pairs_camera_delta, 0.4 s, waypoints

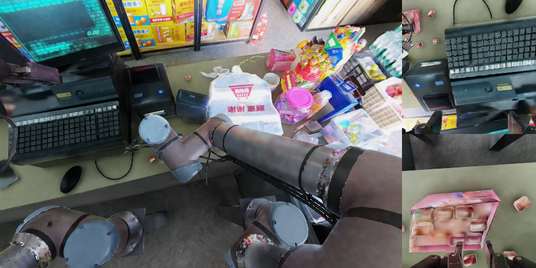R -146 31 718, -9 14 99, -98 14 -11, 33. L -383 -125 392, -9 -12 99, -99 6 -8, 87. Camera 766, 5 -40 -92

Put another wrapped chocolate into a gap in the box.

R: position x=-9 y=-74 z=+24 rotation rx=-6.7 ry=-2.7 rz=-10.6 grip=+9
